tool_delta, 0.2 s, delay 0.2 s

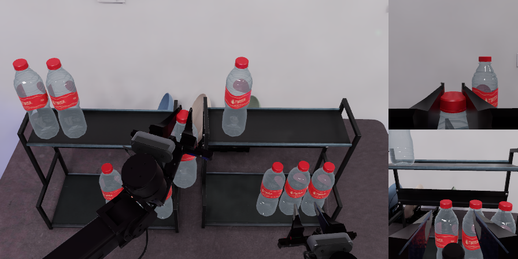R 270 747 448, -11 -4 99, 99 0 11, 47. L -15 524 537, 32 -27 91, 94 0 -33, 22. Camera 1030, 1 73 68, 100 -1 0

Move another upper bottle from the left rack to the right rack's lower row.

R500500500500500500501 L401580503494501498488
